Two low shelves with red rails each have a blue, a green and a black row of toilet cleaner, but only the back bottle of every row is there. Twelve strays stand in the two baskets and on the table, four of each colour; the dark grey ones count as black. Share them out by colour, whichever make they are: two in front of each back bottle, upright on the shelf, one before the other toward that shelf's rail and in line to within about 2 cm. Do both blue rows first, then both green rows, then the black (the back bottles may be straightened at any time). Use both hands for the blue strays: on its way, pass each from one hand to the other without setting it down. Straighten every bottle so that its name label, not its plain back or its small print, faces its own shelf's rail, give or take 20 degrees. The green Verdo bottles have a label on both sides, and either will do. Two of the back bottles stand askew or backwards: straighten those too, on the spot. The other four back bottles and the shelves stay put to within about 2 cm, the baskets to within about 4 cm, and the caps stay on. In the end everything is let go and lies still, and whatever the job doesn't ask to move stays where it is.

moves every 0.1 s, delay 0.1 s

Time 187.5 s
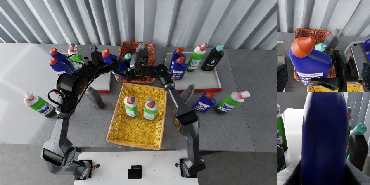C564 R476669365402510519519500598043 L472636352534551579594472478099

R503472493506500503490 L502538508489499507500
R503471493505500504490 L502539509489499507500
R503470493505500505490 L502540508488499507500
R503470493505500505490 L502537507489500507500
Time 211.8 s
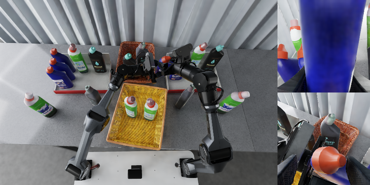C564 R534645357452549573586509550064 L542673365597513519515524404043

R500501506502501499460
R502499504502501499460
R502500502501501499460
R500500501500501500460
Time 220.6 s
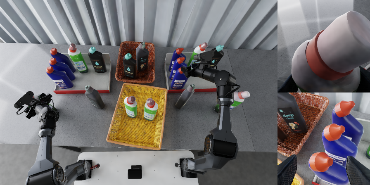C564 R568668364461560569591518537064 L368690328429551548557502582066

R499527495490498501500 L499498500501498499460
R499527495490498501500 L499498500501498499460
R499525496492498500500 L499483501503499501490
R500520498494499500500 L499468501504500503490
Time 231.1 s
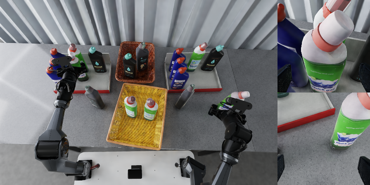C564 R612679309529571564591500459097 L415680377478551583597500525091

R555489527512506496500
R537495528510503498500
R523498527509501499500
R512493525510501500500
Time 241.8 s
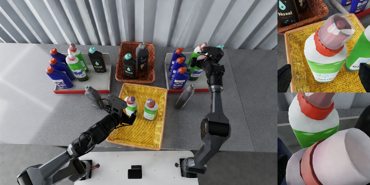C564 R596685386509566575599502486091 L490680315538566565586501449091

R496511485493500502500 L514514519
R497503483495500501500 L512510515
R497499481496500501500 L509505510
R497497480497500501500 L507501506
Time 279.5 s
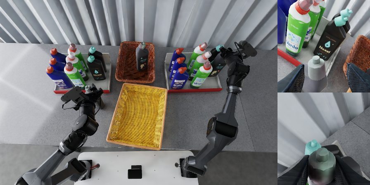C564 R625667386526547584575545451031 L445663331477548585584466542057

R499506500
R498501498
R498496497
R498493496
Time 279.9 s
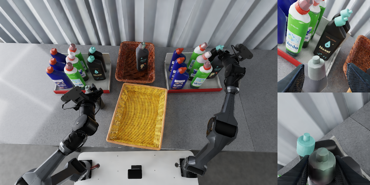C564 R625673387526548584575545451031 L445663331477548585584466542057

R497491496
R497502495498500500490
R497514495495500501490
R496523494491499502526 L498509505500499500500
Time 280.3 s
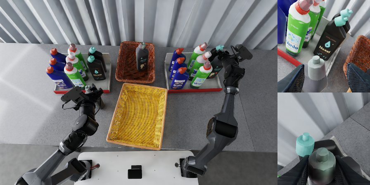C564 R625673387526548584575545451031 L445663331477548585584466542057

R495532493488499503526 L495519511500497500500
R495527490489499503522 L495526516
R494524488490499503500 L496528518
R492515483492500503500 L498523516
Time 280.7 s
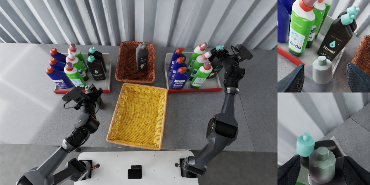C564 R625672386526547584575545451056 L442671335474549583583468545057

R491508481494500502500 L499518513
R491502479496500502500 L500511509
R491499478497500501500 L500506506
R493509484495500502500 L500502502501500498460
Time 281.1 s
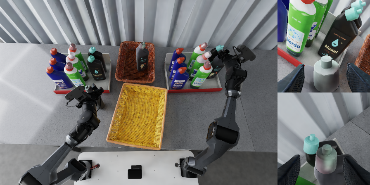C564 R623665381527543586576545453056 L442676339474548584583468545057

R495519491493500503500 L500500500501499498460
R496528497491499504500 L499500499500499499460
R497533499490499504500 L499499499500499499470
R497534499490499504500 L499499499500499499470
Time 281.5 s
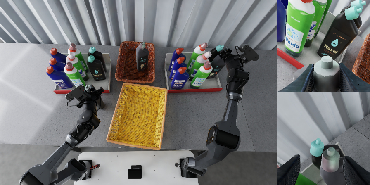C564 R622660379528540587576546455056 L442677339474548584584467544031

R498533499490500503500 L499499499500499499470
R498529499491500503500
R499521499493500502500
R500515500495500501500
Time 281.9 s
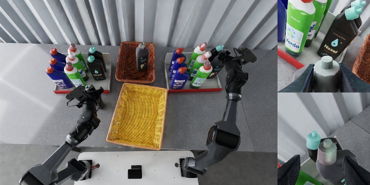C564 R622665378527545585575546453056 L442677339474548584583467544031

R500509500497500501500
R500504500
hold
hold
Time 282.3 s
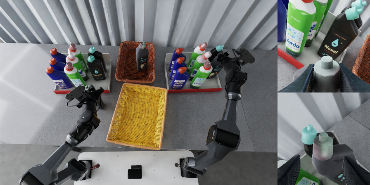C564 R622668378526548584575545451056 L442677339474548584583467545031

hold
R498498495 L500491501503501501490
R496496490 L500484502506502502490
R495494487 L502471502509506502490
R496487486 L504458501511510503490
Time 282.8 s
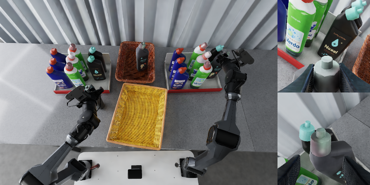C564 R621670376526550583574545450056 L442677339474548584583467545031

R497486490 L509456500512518503490
R498490494 L513457498512524501490
R498493496 L515462499511526499490
R499495497 L518469499511526497490
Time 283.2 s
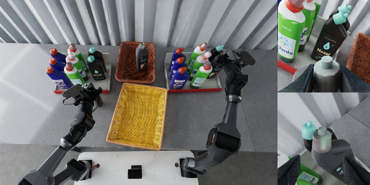C564 R620668374526549583575545451056 L442670339488544589590467528031

R499495497 L517471500512523496490
R499494497 L517466501514520495490
R499495498 L514460502516517494490
R499496499 L513454503518515494490
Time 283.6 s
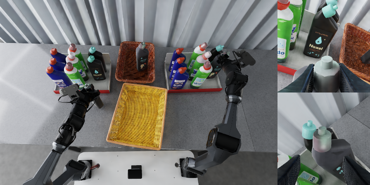C564 R620667374526548584575545451056 L442672339503547588594468514031

L510451503519512493490
L507450504520510492490
L504449505520508492490
L501448506521506491490
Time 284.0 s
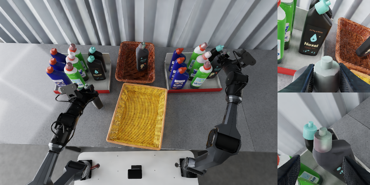C564 R620666374526548584575545451056 L443673339512548587595468505031

L499450506520504491490
L496451507519502491490
L495454507518501491490
L494457506515502491490
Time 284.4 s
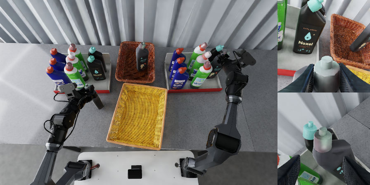C564 R620666374526548584575545451056 L443672339520547586594466496031

L495460506514503491490
L497461507513504491490
L499459509513507490490
L501457509513509489490
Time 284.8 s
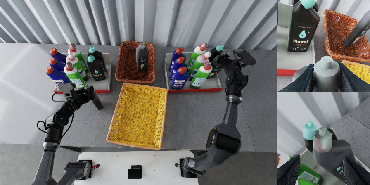C564 R620666374526548584575545451056 L443673338529547583593466487031

L504455508513512488490
L506453507514514488490
L506454506514512488490
L507455505513510488490
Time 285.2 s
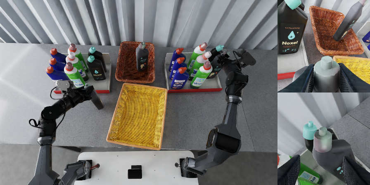C564 R620666374526548584575545451056 L444671338545546577588464470031

L505466506511504487490
L504476507509499487490
L503477507509496486490
L503477508508495486490
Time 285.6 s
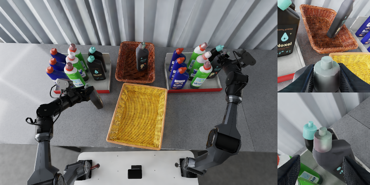C564 R620666374526548584575545451056 L444673338551545573585465461031

L502473509508495486490
L501469509509494486490
L502474508508495487490
L502479508506496488490
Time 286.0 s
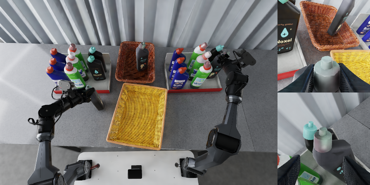C564 R620666374526548584575545451056 L444676338551546573586465462031

L502482507505497489526
L502484507504497490526
R491493502502497499540 L500472500504498491534
R481486503505494498540 L499461494504499491517
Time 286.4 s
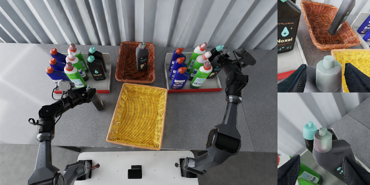C564 R620666374526548584575545451070 L444676338551546573586466461060

R465478505508488494530 L498451488504499490508
R452473507510483491510 L498445484505499490500
R446475508510481487500 L501457486501495493500
R445479507509480484500 L505470489496491496500
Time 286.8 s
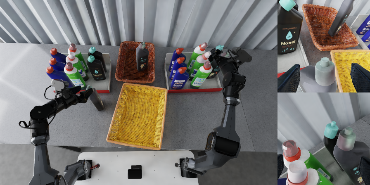C564 R609659375517541590584542465099 L440667334549547573587468462068

R446484507507480482500 L508483492494487498500
R447489507506481481500 L511490495494486499500
R443495507505480482500 L511493498496486499500
R439501507505480483500 L511493501498486499500
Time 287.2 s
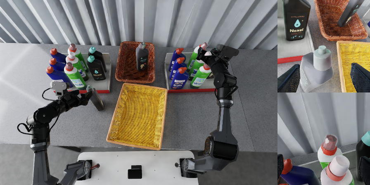C564 R589653377500532595597523492099 L440668328534562571594474478068

R432512508503478486500 L513493502500486499500
R426521509501476489500 L514494503501486500500
R423529509499476493500 L514496503502487500500
R422535510497476495500 L513498503503488501500
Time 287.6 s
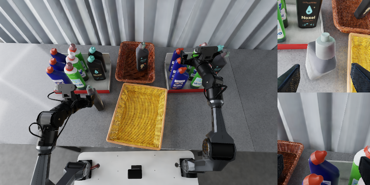C564 R568655378482530594598508516099 L442672326518570569598482492068

R424542510496477497500 L513502503503488502500
R424544509496477498500 L513508501502488503500
R426546509496478500500 L510512501502487505500
R427546509497479501500 L509514503503487506500
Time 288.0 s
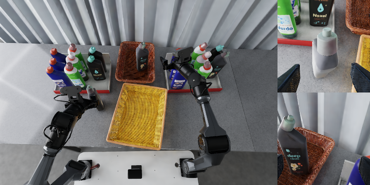C564 R540667381457533584589501545099 L443674324499571570599493509068

R437549515497484501500 L508514506505486506500
R446551520498489502500 L507515508507486506500
R462547526499497501500 L505514512506490504500
R473542529499502500500 L503513515504495503500
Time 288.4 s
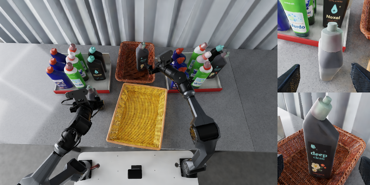C564 R522683387448535578583499556099 L443677325481566573597499526068

R482530526499504501500 L503510512
R486520521499503502500 L505507508
R490509510498500503500 L506505506
R492503502498499503500 L505504506
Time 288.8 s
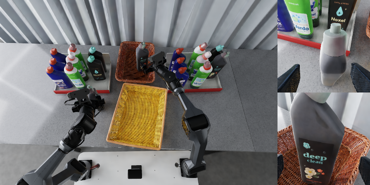C564 R519692396453535581586496551099 L443679327478566572596501528068

R493499497498498503500 L505504505
R493498496498497503500 L505504505
R493499495498497503500 L504504504
R494500495498497503500 L503502503
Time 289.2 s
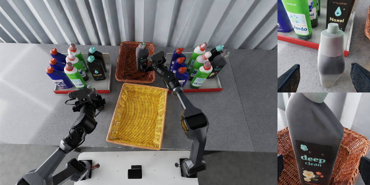C564 R519692397454535582586496550099 L444679327479565573596501527068

R494501495498497502500 L501501502
R495501496498497502500
R497501497
R498500498
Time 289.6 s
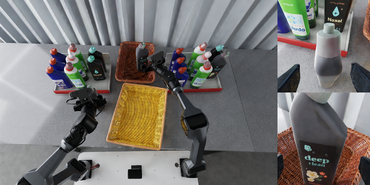C564 R517692396451535580585499552099 L444680328480565574597501526068

hold
hold
hold
L500505507500498499500
L500511514500496499500
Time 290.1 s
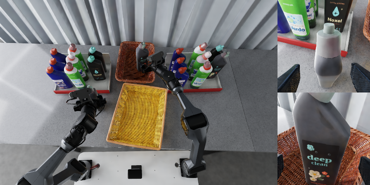C564 R517692396451536579585500553099 L444680328480565573597500526068

L499517520500496500500
L497520522
L496518520
L496514517
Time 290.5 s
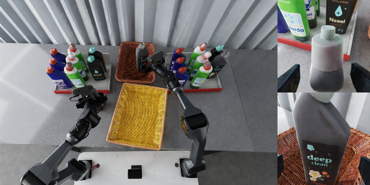C564 R517692396451536579585500553099 L443687335477565572596501530068

L497507512
L498503507
L499500503501500499460
L499498500501499499460
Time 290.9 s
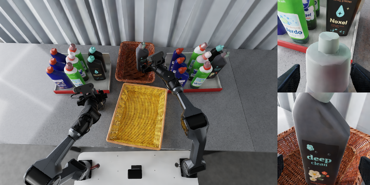C564 R517692396451536579585500553099 L443690339477565572596501529055

L499498499500499499460
L499498499500499499460
L499498499500499499460
L499498499500499499460
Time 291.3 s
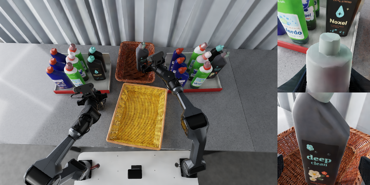C564 R517692396451536579585500553099 L443690339477565572596501529042

L500490501503501500490
L500483504506502500490
L502469505509506500490
L505456506512511499490
L508453506512517499490
L512452505513521497490
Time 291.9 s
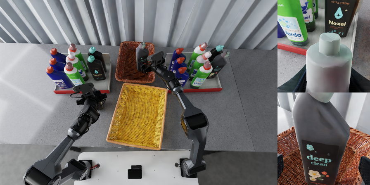C564 R517692396451536579585500553099 L442688339480564574597502525042

L513458505512522496490
L514464504512522496490
L513466505513520495490
L513466505514518495490
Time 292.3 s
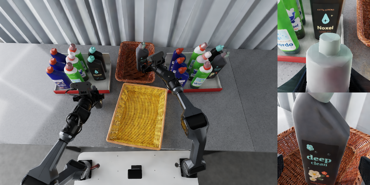C564 R517692396451536579585500553099 L443685340496564577600501504042

L512464506515516494490
L510460507516514494490
L509458508516512493490
L508456509517511492490
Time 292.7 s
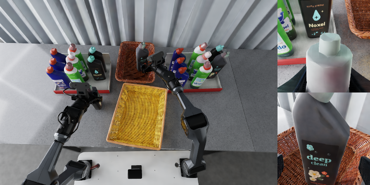C564 R517692396451536579585500553099 L443686339506565576600501491042

L508457509516510492490
L507458509516510492490
L507459509515510492490
L507461508513510492490
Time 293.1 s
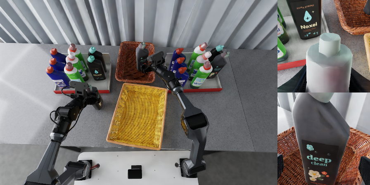C564 R517692396451536579585500553099 L443686339519565574597500475042

L508461508512511491490
L509461510512512491490
L512459510512514490490
L513458509512516490490
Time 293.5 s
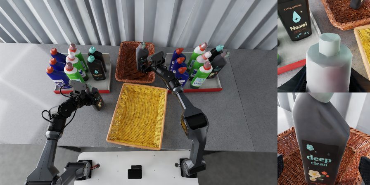C564 R517692396451536579585500553099 L444686338530566569592498462042

L514458508512514489490
L515459507512513489490
L513469508511506489490
L511478508510501488490
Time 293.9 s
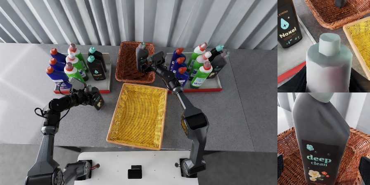C564 R517692396451536579585500553099 L444685338543565563584498445042

L510479508509498488490
L509479509508496488490
L508474510509496488490
L508472510509496488490
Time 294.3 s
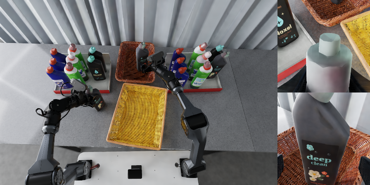C564 R517692396451536579585500553099 L445689338544565562583498444042

L509475509507497489490
L509481507505497490490
L509485505504498491526
L509489504502499491526
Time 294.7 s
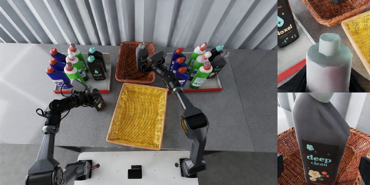C564 R517692396451536579585500553099 L445689338544565563583499444044

R497495505500499500500 L505494502502500496522
R494490510499498500500 L502498499501501501505
R492487515500499500500 L503497499
R492490518500502499500 L506494501501500496500
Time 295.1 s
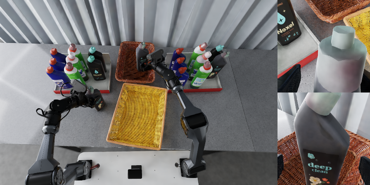C564 R516688398449534579584500555099 L442692337539568562582505442066

R493496519502504500500 L511490502502500492500
R492499518503505501500 L512488502502500491500
R491508516503504500500 L512488502502499491500
R490514516502503500500 L512488502502499491500
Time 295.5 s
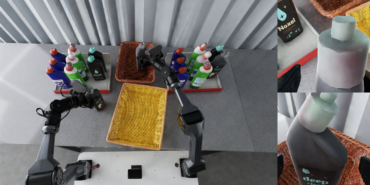C564 R514688402451535579585500553099 L442692337539569561581506442066

R492518517502502500500 L512488502502499491500
R492519517502502500500 L511489502502499492500
R496514514502502500500 L509491502501500494500
R497509510502502501500 L506494501501500496500
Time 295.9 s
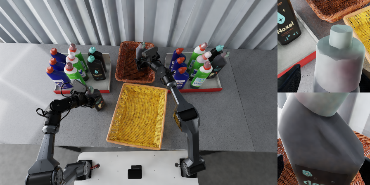C564 R511697406450538578584501553099 L444690338542566562582502443066

R498500506503502501460 L503496501
R499495505504502501460 L502497500
R499492505505502501460 L501498500
R499492504504502500460
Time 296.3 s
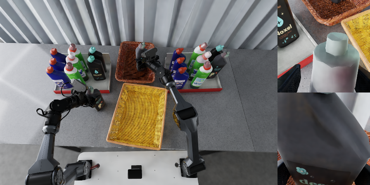C564 R510699406450539577584501554075 L445690338543565562582500443066

R499492504504503501460
R499492504504503501460
R504457505510504503490
R507422505515506506490
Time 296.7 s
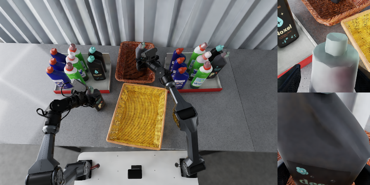C564 R510699407451538578585502553075 L445690338544565562582500443066

R506423502511504504490
R504425499508502503490
R504433496505501502490
R503443495503501501490
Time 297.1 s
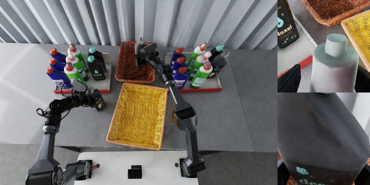C564 R509688408451538578585500553075 L445689338543565563582500443066

R504455497504501501490
R505460498506502502490
R505461499509502503490
R505459500510503505490
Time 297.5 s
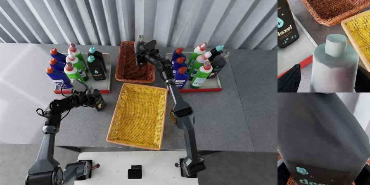C564 R509688407451544575584501554075 L445689338543565563582500443066

R505455500511503505490
R505454500511503505490
R505456500511502505490
R504462500510502504490
